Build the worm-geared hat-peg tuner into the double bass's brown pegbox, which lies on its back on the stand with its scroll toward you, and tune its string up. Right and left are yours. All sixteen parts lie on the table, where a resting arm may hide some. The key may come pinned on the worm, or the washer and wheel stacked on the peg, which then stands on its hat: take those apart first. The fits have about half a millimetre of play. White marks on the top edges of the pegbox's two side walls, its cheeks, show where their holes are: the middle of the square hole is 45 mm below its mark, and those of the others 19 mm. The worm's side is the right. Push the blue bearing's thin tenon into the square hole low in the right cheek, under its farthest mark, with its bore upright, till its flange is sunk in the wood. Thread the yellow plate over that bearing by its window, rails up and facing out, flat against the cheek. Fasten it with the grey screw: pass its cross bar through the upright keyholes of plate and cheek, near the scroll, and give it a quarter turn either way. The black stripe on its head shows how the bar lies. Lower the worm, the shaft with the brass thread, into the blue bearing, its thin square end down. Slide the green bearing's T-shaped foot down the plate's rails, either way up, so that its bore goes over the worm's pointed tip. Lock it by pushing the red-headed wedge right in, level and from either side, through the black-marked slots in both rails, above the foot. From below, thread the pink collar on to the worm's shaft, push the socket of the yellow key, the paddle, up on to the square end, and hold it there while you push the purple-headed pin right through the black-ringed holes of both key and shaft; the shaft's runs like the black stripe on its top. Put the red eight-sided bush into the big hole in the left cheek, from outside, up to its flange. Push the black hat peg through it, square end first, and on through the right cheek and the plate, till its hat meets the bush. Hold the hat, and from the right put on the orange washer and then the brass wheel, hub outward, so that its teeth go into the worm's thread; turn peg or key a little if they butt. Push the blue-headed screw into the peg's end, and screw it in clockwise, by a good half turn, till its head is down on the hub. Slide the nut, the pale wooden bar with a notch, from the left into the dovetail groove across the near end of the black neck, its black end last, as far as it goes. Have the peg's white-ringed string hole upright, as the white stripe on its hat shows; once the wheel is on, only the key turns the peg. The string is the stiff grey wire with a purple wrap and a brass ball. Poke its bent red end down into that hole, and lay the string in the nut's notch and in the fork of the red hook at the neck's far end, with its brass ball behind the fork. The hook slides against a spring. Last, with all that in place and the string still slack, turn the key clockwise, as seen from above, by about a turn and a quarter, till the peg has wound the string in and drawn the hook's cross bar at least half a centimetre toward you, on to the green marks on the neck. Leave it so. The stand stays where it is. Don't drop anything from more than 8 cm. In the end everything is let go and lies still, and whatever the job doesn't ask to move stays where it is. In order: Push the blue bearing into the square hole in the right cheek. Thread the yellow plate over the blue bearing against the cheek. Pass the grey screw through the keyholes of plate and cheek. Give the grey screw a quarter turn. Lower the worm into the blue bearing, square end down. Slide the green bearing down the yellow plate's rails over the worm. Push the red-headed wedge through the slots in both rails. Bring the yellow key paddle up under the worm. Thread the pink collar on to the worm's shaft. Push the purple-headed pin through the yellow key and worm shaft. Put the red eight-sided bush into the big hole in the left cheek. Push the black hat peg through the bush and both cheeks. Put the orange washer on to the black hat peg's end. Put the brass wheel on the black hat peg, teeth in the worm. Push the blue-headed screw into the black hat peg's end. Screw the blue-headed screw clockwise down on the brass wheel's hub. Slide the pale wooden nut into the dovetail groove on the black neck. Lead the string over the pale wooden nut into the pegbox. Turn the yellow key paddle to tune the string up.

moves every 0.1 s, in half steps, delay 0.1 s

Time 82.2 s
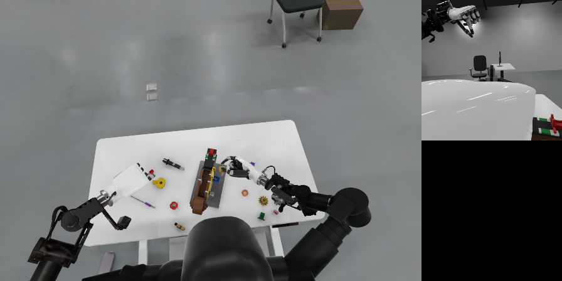C560 R503728348402480494493504600015e598684294 L435700324507590542591477534024e378680230

R457542484508526496490e468578546
R470530484503512500490e483558525
R492528484
R499508494
hold
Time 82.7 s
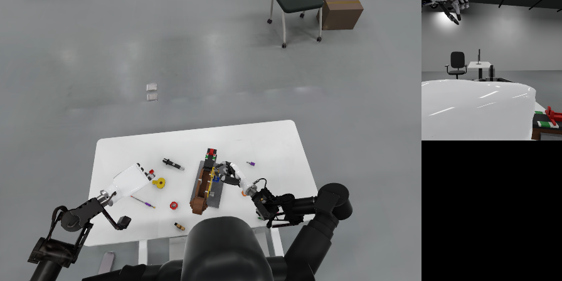C560 R497734347402481508509498600015e593694301 L435700324507590542591477534024e378680230

hold
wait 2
R500508500
R500516500
R502514501
R500506500e505510496
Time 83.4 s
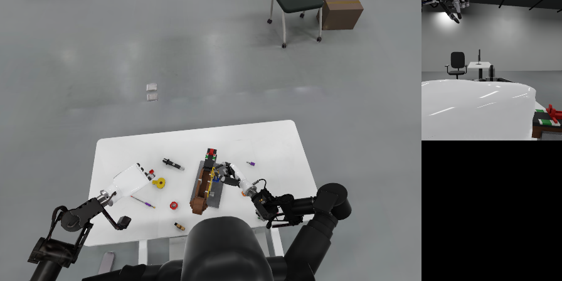C560 R497735346402481508509498600015e592696301 L435700324507590542591477534024e378680230

hold
R503504502
R503502502
hold
hold
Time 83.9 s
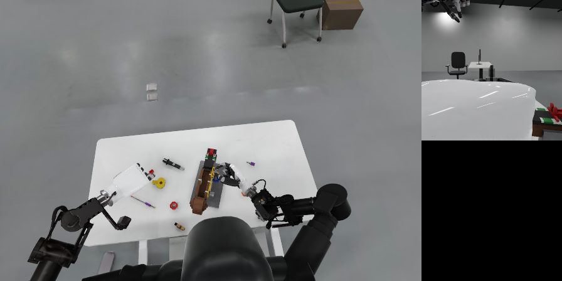C560 R497736346402481508508498600015e593697301 L435700324507590542591477534024e378680230

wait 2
R500506503
R500510503
R498512499
R497512498e509526491
R498508499e511522491
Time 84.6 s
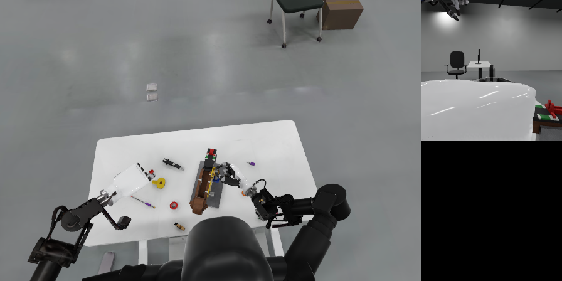C560 R497737347402481508508497600015e593698301 L435700324507590542591477534024e378680230

R506514499
R501506498
hold
hold
hold
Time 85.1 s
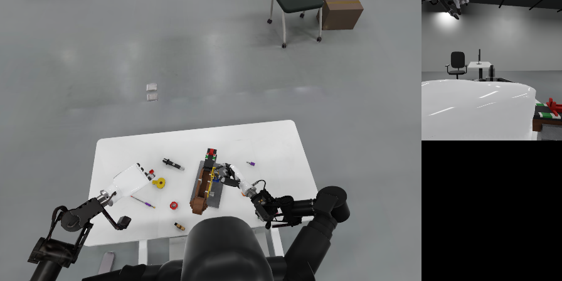C560 R497738347402481508509498600015e594701300 L435700324507590542591477534024e378680230

hold
R500512500
R500524500
R500530500
R498528499e507536490
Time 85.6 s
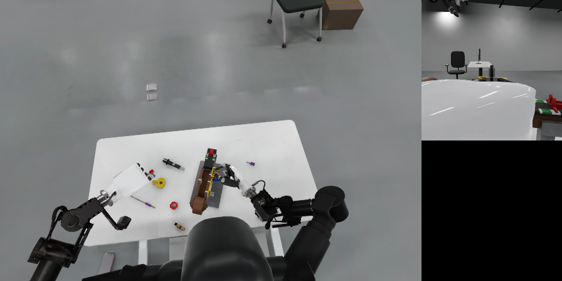C560 R497741347402481508509497600015e593702300 L435700324507590542591477534024e378680230

R498516499e508528489
R504516498
R501506498
hold
hold
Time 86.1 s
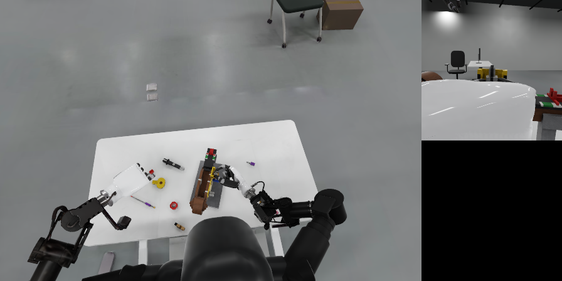C560 R497743347402481508508497600015e594706299 L435700324507590542591477534024e378680230

hold
R501514498
R500524500
R500528500
R500524500e506532487
R500514500e508524486
R504512498
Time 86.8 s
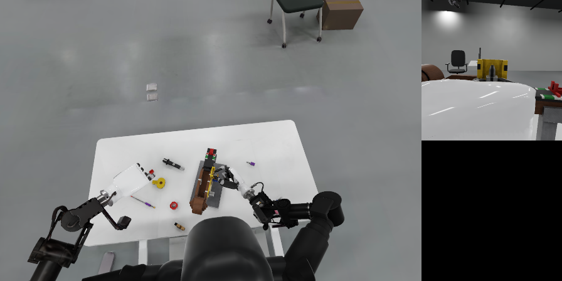C560 R497747347402481507508497600015e593710299 L435700324507590542591477534024e378680230

R501508498
R501508498
R501508498
R501508498
R501508498
R501506498
R501506498
R501506498
R501506498
R501506498
R501506498
R501506498
R501506498
R501506498
R501506498497500498520
R501506498497500498520
R501504498498500499512
R499488502
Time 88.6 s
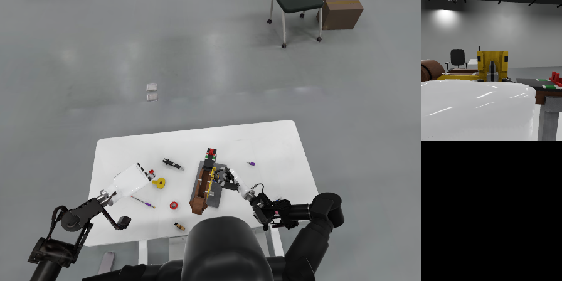C560 R497750347402482508509499600026e594711298 L435700324507590542591477534024e378680230

R499494502
hold
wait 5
R532506493501498498500
R564514489505498496500
R582538482519492479500
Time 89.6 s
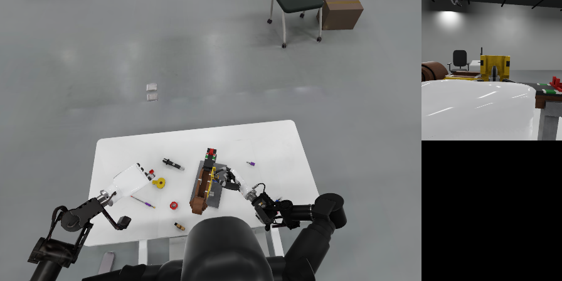C560 R500749346402481506507497600027e596710296 L435700324507590542591477534024e378680230

R581556472534482465500e542496451
R580562473540476460500e539498452
R586580468535478454500
R579572468536474452500
R574560471537470450500
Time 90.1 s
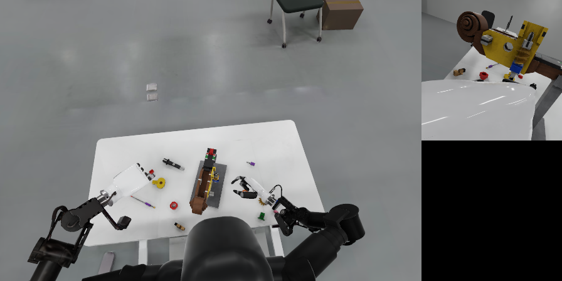C560 R519764336403516483478468592027e604707287 L435700324507590542591477534024e378680230

R573556476534470448500e520482472
R572554475531470449500e520484468
R580570466524472446500
R575564467524470446500
R568552477522470447500
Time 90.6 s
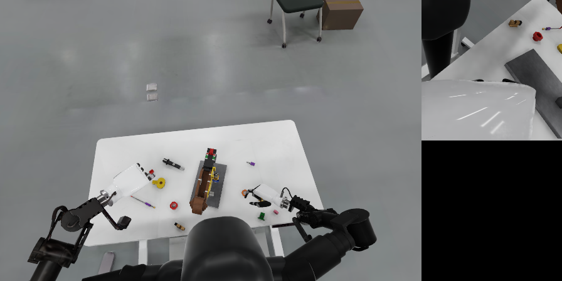C560 R536781326431565467435465568027e608701282 L435700324507590542591477534024e378680230

R565548477520470448500
R555542480516474453500e508484481
R547536482513476458500e508490481
R547540472507482463500
R537532479506486470500
